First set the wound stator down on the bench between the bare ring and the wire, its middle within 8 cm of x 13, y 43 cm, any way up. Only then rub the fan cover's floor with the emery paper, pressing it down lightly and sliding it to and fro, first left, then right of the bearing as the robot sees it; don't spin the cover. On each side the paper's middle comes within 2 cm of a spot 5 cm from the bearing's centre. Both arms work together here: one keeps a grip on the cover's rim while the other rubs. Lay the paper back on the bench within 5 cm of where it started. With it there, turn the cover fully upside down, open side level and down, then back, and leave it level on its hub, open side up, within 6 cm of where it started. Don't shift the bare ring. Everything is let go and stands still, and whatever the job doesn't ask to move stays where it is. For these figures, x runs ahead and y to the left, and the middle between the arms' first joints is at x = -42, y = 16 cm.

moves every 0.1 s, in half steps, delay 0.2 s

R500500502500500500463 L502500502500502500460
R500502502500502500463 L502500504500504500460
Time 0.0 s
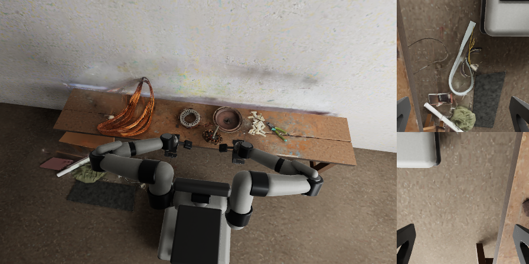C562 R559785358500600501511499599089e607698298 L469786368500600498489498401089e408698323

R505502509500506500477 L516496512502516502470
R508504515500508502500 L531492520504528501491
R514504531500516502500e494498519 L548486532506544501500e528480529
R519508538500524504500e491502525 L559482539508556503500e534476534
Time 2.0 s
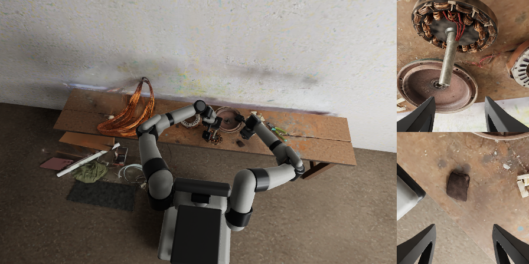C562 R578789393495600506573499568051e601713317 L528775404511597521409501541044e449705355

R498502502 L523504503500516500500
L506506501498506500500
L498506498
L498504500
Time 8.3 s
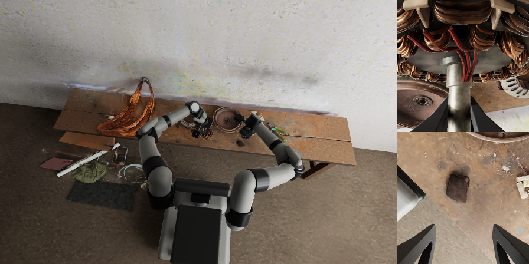C562 R577789394495600506573499568051e601713317 L512788411511597521411500545016e445711354

R500498502 L382496541502470498490
R499500504500502498500 L382496543502468498490
R492516499493508495500 L376502543500466500490
R490526497489514491500 L372504542500466500490
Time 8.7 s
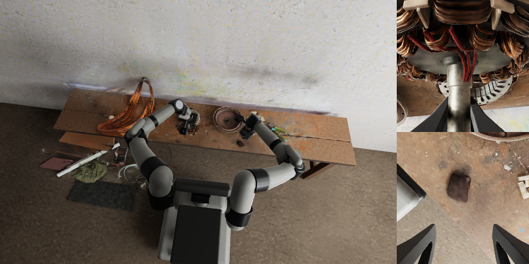C562 R577789393494600506573500568051e600712318 L490788418507597523404500528016e435708350

R488540497489516489500 L372508538500468502490
R486552498489516489500 L370508538500468502490
R489562495491512493500e467528530 L387516532500472502490
R491562495494506497500e474520521 L401520528500478502490
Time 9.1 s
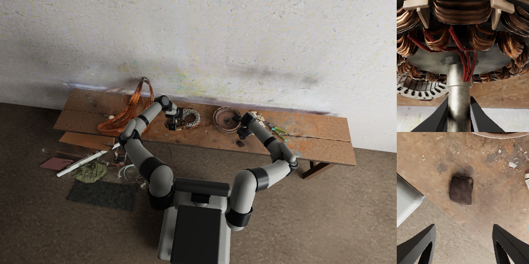C562 R575794394500600500579500561051e596716323 L468788426502597524400501507016e430707347

R495558495 L428536517498484502490
R502554500 L445550509498488502490
R500548498 L476554499
R501538496 L494550499
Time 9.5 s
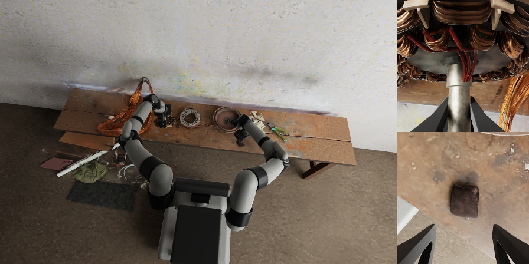C562 R574806393502600496582500557051e591722327 L450792431497597525400499493016e430710348

R502522498 L492536503
R504512500e493490507 L487526506
R504506501e495484509 L485518506
L480518502
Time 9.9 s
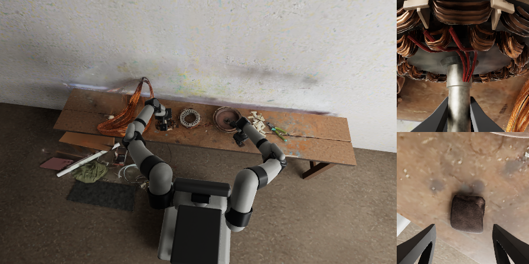C562 R574812393502600496582500557051e590725327 L451801431499597523400501493016e432715349

R500496504 L482512502
L484508502
L480504502
L484502502
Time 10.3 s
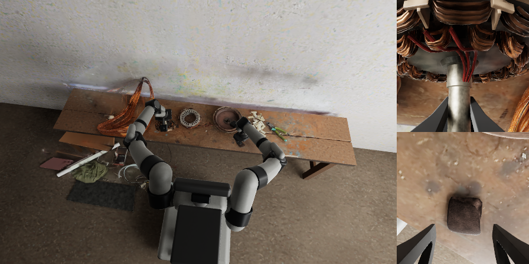C562 R574812393503600496582500557051e589724328 L451803431499597523400501492016e433716349

L484502502
L484502502
L488502501
L492502501
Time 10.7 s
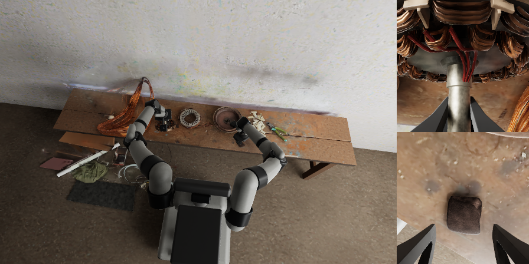C562 R574812393503600496582500557051e589723328 L450803431499597524400501492016e433716349

L494502501
L494502499
L496502499
hold
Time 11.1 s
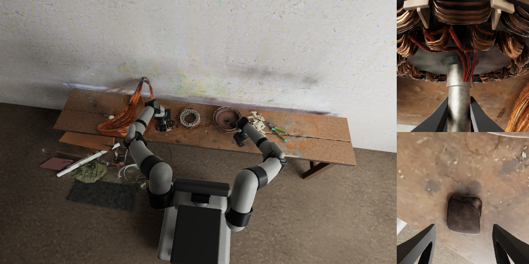C562 R574812393503600496582500557051e589723328 L450804431498597524400500492016e433716349

hold
R500502500 L498502498500500500530
R500506500 L500500498500500500530
R498514500 L500500496498500500524
R498520500 L498518480494500501506
R498526498 L499506474494500501500
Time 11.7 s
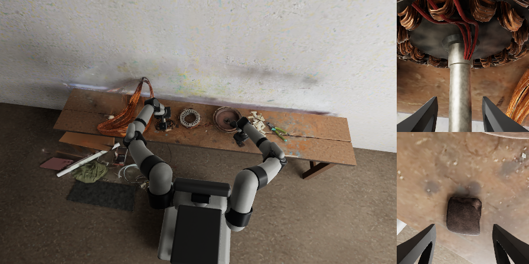C562 R574813393503600496582500557051e589724328 L449799434498596527400501491042e433715349

R500528498 L498488470494500501500
R502522498e491500507 L494468470
R502516500e491496507 L493452475
R500508500 L493462475
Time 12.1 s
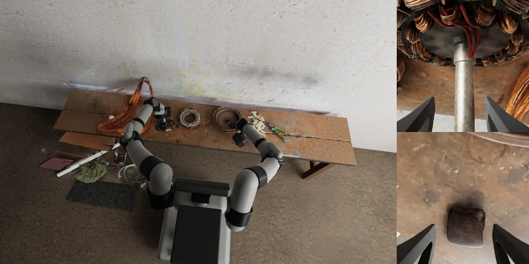C562 R574817393503600496582500557051e587725329 L450796432499597526400501491045e430712347

R499502506 L493478477
R500502502 L493502477494500503500
L496514480494500501500
L498520482494500501500
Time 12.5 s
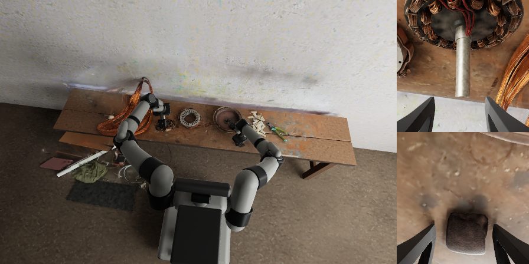C562 R574819393503600496582500557052e586725330 L450785430499596527400501491045e426705345

L498522482494502501500
L498522482494502501500
L498522482494502501500
L498522482494500501500
L498518486
L501514490
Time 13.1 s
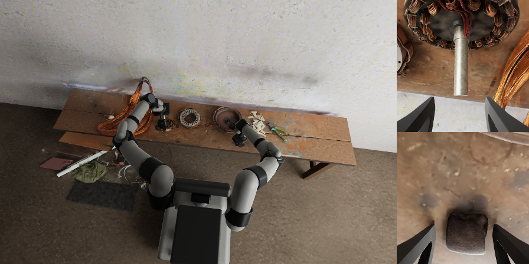C562 R574819393503600496582500557052e586725330 L450785430498596527400501491045e426705344

L499510494
L500506496
hold
hold
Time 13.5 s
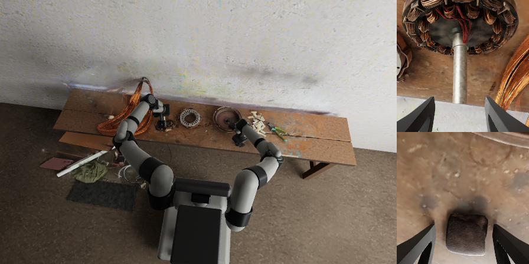C562 R574819393503600496582500557052e586725330 L450786429498597526400500491045e426705344

hold
L500500498
L500496498
R500500500500498498460 L512490499500500498500
R500502500500498498460 L524486499500498496500
R502500500500500500462 L556486497499492490500
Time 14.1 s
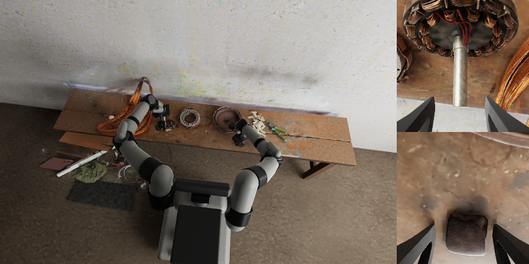C562 R574819393503600496582500557045e586725330 L450787428498597525400501491045e426705344

R500500500500500500467 L582484498500488484500
R500500498500500500467 L610486497502486480500
R498500500500500500467 L626492495501484478500
R500498500 L638494491499482474500
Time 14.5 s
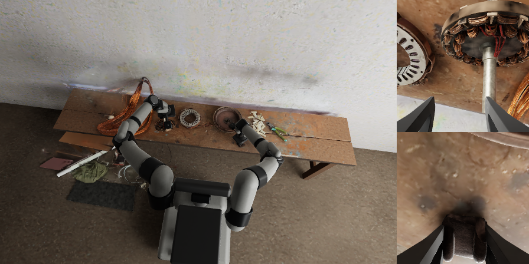C562 R574819394503600496582499558034e586725330 L461786426505597522402509483045e426705344

R500494500 L640496489499482474500
R500484500502500502490e506480499 L637504483497482474500
R496472502504498503490e513474494 L638510477497482472500
R501450510511498509490 L634510476497480472500
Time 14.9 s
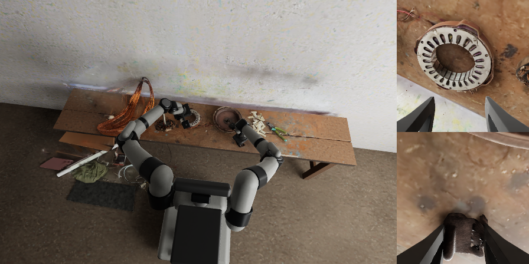C562 R574819393503600496582500558034e587725330 L488784424519595524408526470045e429708346

R502434514518500512490 L632510474497482472500
R504430530526500515490 L620516477497484474500
R499436542531498520490 L607522483497486478500
R489454562535498524490 L580536492498492486500
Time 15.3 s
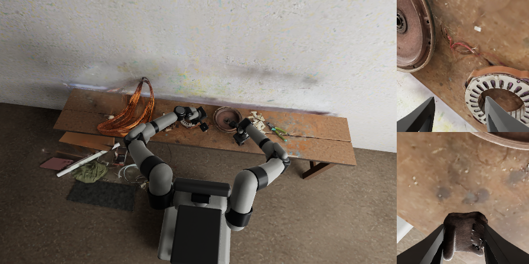C562 R572810394496600504581501559034e592720326 L514786420533591525419541457045e434715349

R483472577535500526490 L561544503501496490500
R476496580533498526490 L534542514
R470508582531498526490 L520536516
R469516574525496523490 L510518515
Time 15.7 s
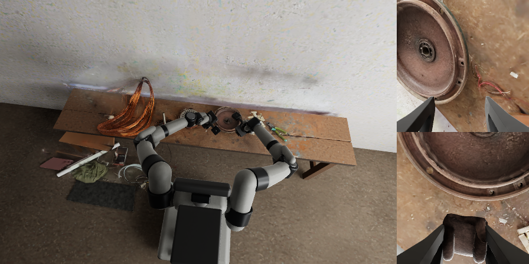C562 R570801409479593530580498560034e597719321 L530794417541588525426548453045e442724351

R466520567521496520490 L509504509
R472518552516496514490 L507494509
R476514537511496511490 L501494512
R484506520505498507490 L497494510
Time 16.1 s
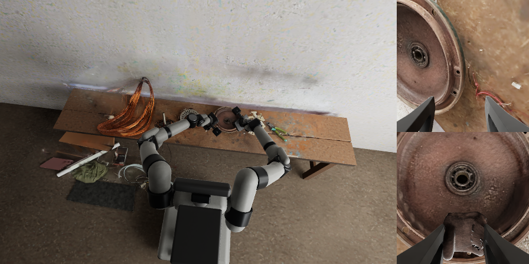C562 R565804424467582546580498561034e593727324 L531798418540588525426547452045e445727351

R491500511 L499494508
R493496505 L499494508
R494496503 L499496508
R496496502 L500498504
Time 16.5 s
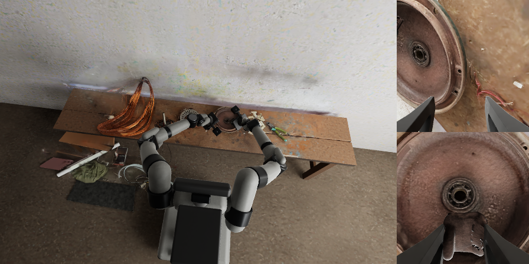C562 R563806428464580549579499561034e591730325 L531798419540588526426548452045e445727351

R496496502 L500498502
R496494502
R498496502
R498496502
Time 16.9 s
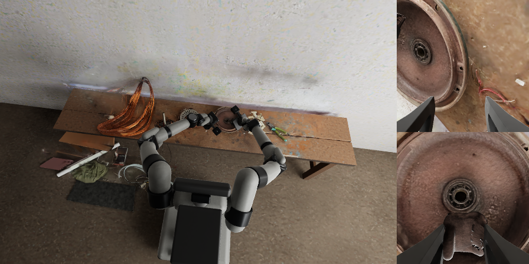C562 R563806428464579549579499561034e590730326 L531798419541588526426548453045e445727351

hold
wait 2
Re503528488
Re499556478
R495512491e498550480
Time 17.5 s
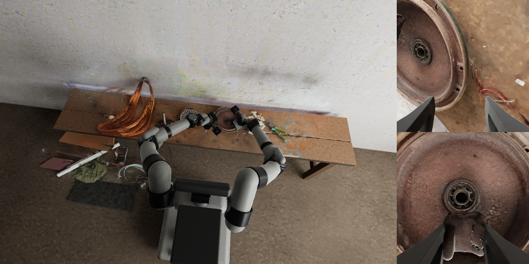C562 R563804429463579549579499561034e590731325 L531798419541588526426548453045e445727351

R494522485
R501510492
R506492503
R506494503
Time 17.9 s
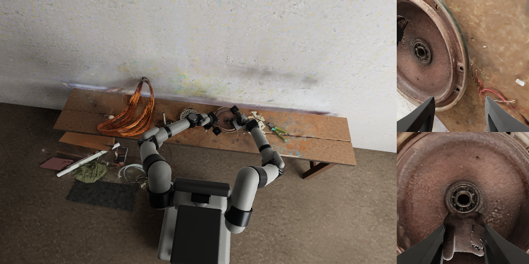C562 R562806428462579548578499562034e590736323 L531798419541588526426548453045e445727351

hold
R500504496
hold
R502496504
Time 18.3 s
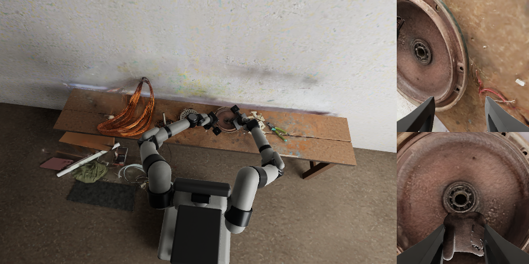C562 R563805428463579549579499561034e590737323 L531798419541588526426548453045e445727351

R502498502
hold
hold
L502504500
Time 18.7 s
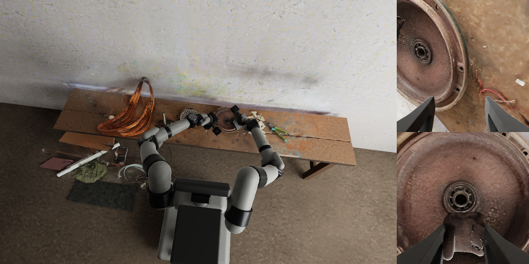C562 R563805428463579549579499562034e590738323 L531798419541588526426548453045e445727351

L502506502
L509520507500498502493
L513534510498498502493
L525550509498500500495
L529556510
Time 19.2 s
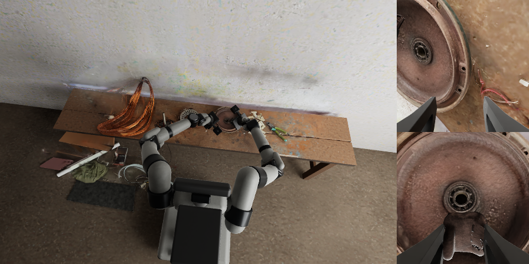C562 R563805428463579549579499562034e590738323 L532800421540588527426548452040e448728352

L529554507
L527546505
L521530504
L514522502
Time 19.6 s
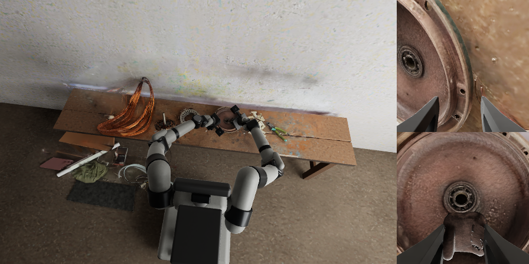C562 R563805428463579549579499562034e590738323 L537810424539588527426548452037e457733353

L508514501
L504510498
L500508498500500498463
L498506498500500500463
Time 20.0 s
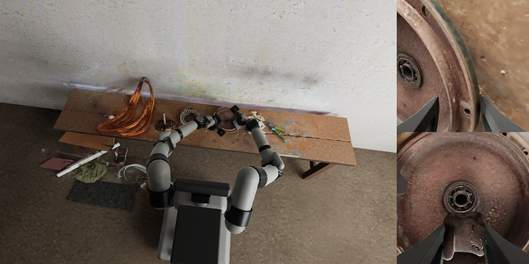C562 R563805428463579549579499562034e590738323 L539813425540588527426548452037e462735353

L498504498500500500477
L498502498498500500477
L498504498498500500477
hold
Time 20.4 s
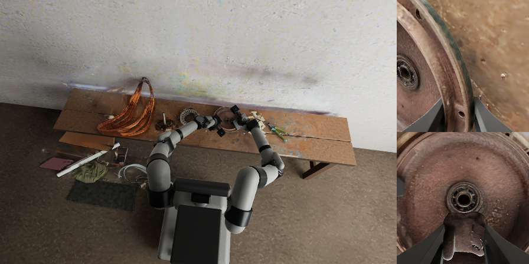C562 R563805428463579549579499562034e590738323 L540813425540587527427548452024e462735353

hold
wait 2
R498500502502500502490
R497500504
R481502512507500511490
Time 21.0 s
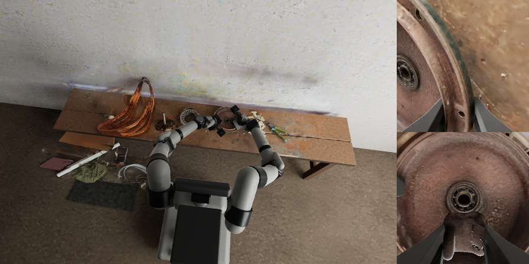C562 R563805428463579549579499561034e590738323 L540813425541587527427549452024e462735353

R468500522512500519490
R449508528516502528490
R438510536521502536490
R432514535519500536490
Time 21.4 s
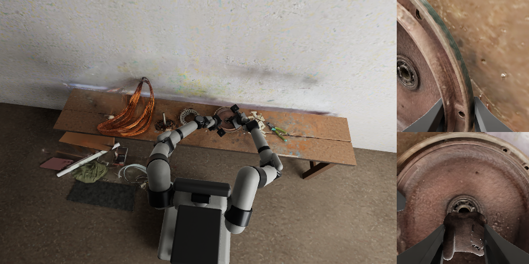C562 R560804432458572554579501561034e588741323 L540813425541587527427549452024e462735353

R435516530516500532490
R452518522511500523490
R468520516508500513490
R483518508505498505490
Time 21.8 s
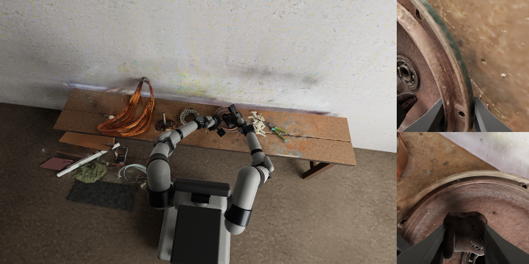C562 R549807439444554563579511560034e580749325 L540813425541587527427549452024e462735353

R488516503
R494510503
R496504502
R496498502
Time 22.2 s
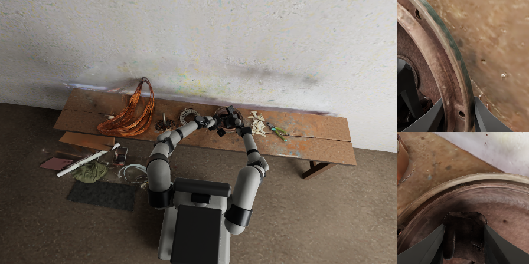C562 R546811440442551564578512561034e576751327 L540813425541587527427549452024e462735353

R496498500
hold
R498498500
hold
hold
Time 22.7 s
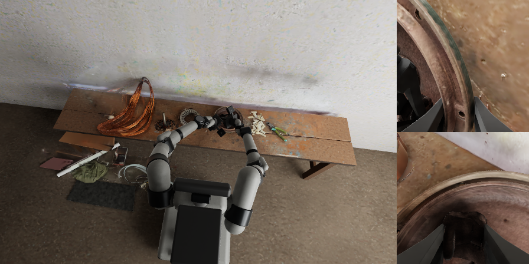C562 R546811441442550564578512561034e575751327 L540813425541587527427549452024e462735353

hold
R498502500
R498506500
R498504500
hold
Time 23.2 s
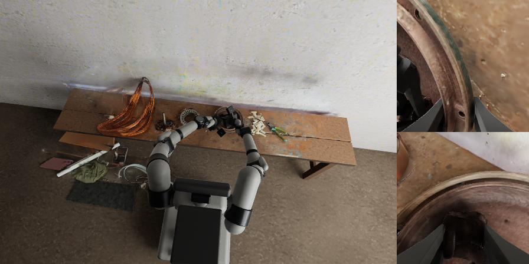C562 R546812441442550564578512561034e575751327 L540814425541587527427548452024e462735353

hold
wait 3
R491498491
R480494484
R484498486
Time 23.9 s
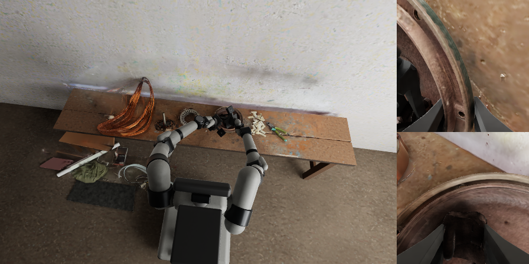C562 R545811441441550564578512562034e575751327 L540814425541587527427548452024e462735353

R503508492
R521512504
R526510513
R533506520
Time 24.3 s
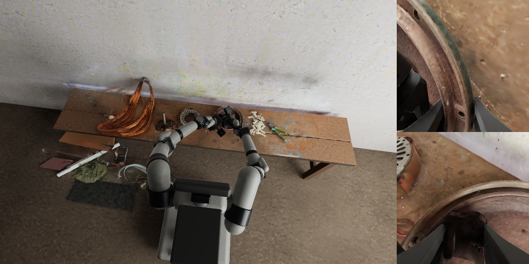C562 R542810439440549564577512563034e575752326 L540814425541588526427548452024e462735353

R529502521
R516500512
R502498504
R487498494
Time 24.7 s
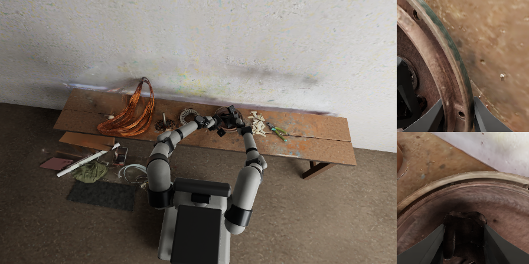C562 R548812442442550564578512561034e573749329 L540814425540588526427548452024e462735353

R478496485
R473498479
R485504476
R498508484
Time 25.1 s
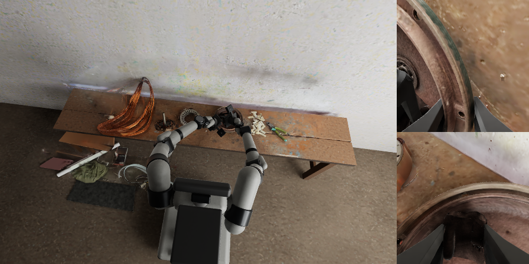C562 R543810441440549564577512563034e574750328 L540814425540588526427548452024e462735353

R503506492
R515508506
R526510513
R532506518
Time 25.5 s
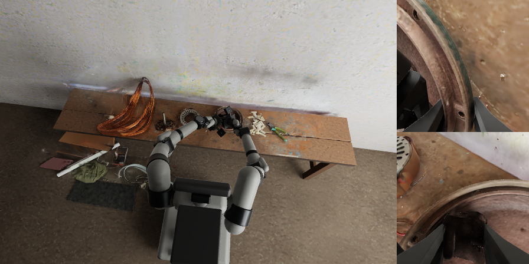C562 R542810439441549564577512563034e575752326 L540814425540588526427548452024e462735353

R526502519
R514500512
R505498505
R489498493
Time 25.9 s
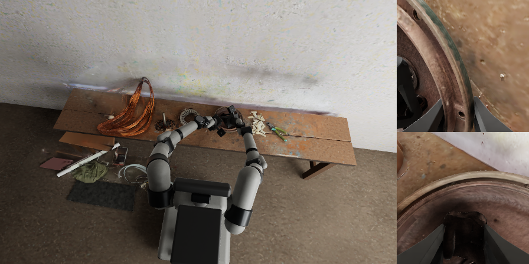C562 R548812442442550564578512561034e573749329 L540814425540588526427548452024e462735353

R480500484
R473498479
R483504476
R496506482
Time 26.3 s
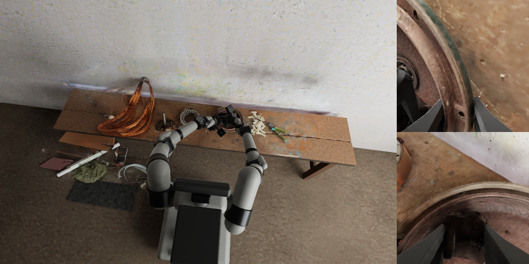C562 R544810441440549564577512563034e574750328 L539814425540588526427548452024e462735353

R503506492
R517508506
R524510513
R522504511
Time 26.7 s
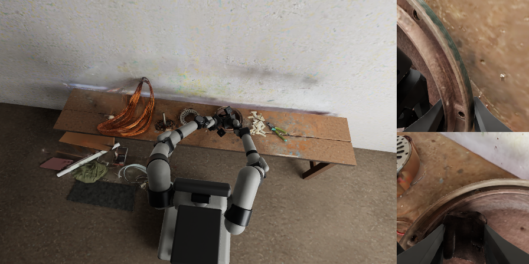C562 R542810439441549564577512563034e576752326 L539814425540588526427548452024e462735353

R507496505
R502482502
R504472501498500498490
R520466498497502490490
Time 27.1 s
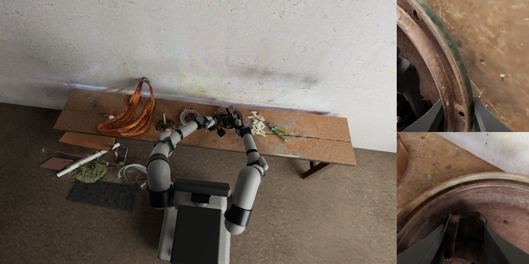C562 R546811441442550564578512561034e575750327 L539814425540588526427548452024e462735353

R537468491494502483490
R561476485490502471490
R574482479487502461490
R576488479485502458490
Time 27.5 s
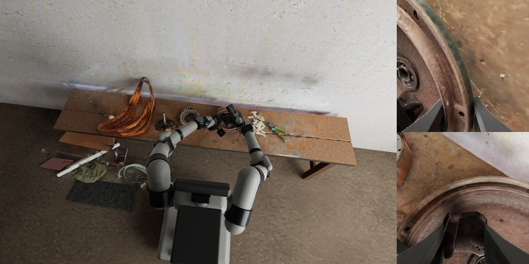C562 R548807439445557561578509562034e580747326 L539814425540588526427548452024e462735353

R576490479487502459490
R559498487492500467490
R544506495493500475490
R522518499496502484490
